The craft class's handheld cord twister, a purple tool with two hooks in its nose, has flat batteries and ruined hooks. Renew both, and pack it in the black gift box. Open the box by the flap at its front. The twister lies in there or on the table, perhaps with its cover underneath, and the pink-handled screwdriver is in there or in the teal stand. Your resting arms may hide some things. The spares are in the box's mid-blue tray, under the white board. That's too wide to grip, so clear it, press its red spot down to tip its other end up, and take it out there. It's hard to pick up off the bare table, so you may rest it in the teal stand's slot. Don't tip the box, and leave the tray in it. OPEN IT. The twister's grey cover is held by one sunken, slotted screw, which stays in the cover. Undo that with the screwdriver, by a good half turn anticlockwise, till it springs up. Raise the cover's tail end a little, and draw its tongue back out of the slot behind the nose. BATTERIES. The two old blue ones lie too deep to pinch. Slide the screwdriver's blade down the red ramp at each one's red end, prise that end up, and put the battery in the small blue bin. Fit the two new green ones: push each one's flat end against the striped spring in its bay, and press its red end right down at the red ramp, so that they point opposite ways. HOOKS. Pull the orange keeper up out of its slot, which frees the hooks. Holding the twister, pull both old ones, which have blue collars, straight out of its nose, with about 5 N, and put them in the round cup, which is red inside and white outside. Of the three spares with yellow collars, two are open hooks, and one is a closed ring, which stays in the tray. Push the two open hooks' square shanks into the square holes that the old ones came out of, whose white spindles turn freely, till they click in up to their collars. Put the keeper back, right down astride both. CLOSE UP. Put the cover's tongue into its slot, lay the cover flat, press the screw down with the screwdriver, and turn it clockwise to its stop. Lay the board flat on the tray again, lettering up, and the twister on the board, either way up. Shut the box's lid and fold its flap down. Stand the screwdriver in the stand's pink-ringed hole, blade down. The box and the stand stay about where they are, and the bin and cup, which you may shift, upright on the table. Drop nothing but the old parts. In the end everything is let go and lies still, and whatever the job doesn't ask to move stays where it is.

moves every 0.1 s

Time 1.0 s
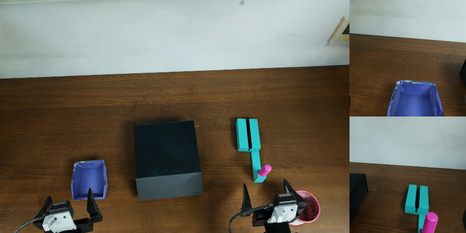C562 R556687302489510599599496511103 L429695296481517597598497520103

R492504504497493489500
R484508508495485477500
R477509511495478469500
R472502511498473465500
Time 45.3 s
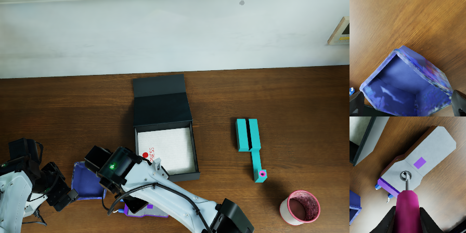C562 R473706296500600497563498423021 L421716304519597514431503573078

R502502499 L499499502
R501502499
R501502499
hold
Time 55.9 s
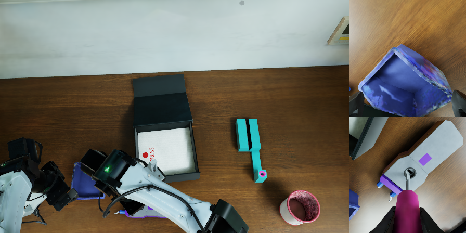C562 R471708295501600498565498424021 L421716304519597515431502573078

R504503497
R505503496
R507501496
R507501496
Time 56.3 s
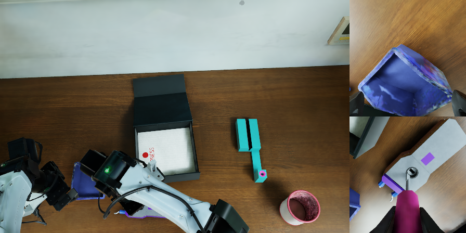C562 R470708295500600498565499424021 L421716304519597515431502573078

R507501496
R507501496
R507501496
R506501496
R505501497
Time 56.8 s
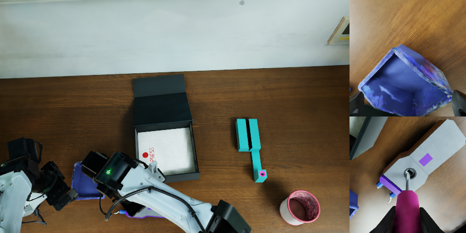C562 R471709294501600498566498425021 L421716304519597515431502573078

R502499499
R500496501
R500495501
R500496501
R499496501
R499496501
R499496501
R499496501
R499496501
R499496501
R499498501
R500500501
R500502501
R502504500
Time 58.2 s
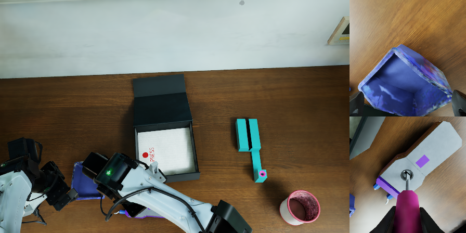C562 R472709294501600499566498425021 L421716304519597515431502573078

R502506500
R502507500
R501507500
R502508500
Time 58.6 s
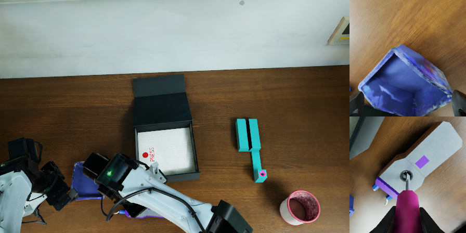C562 R472710294501600499566498425021 L421716304519597515431502573078

R502508500
R502508500
R502506500
R502506500
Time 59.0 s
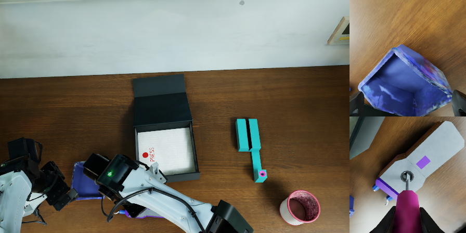C562 R472710294501600499566499425021 L421716304519597515431502573078

R502506500
R502506500
R502506500
R502505499
R502504500
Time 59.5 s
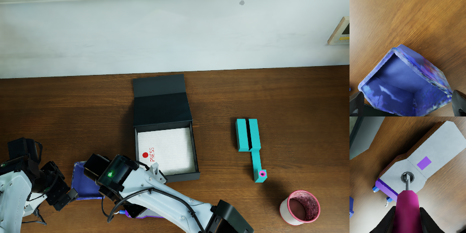C562 R472711294501600499566499425021 L421716304519597515431502573078

R502503500
R502502500
R502502499
R501502499
R501502499
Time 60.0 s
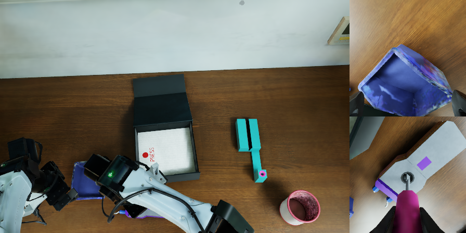C562 R472712294500600499566499425021 L421716304519597515431502573078

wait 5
R501504499499499498490
R502507499
R502509499498500497490
R502509499498478497490
R502509499497455498490
R502509499497437498490
R502509498497428498490
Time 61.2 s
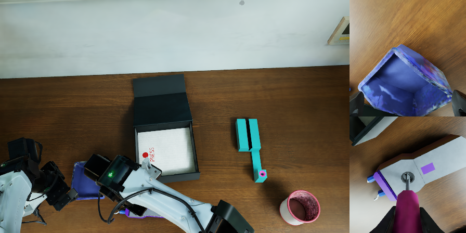C562 R471711294501600499590499456021 L421716304519597515431502573078

R502509498497423498490
R502509498497421498490
R501510498496420498490
R501510498496420498490
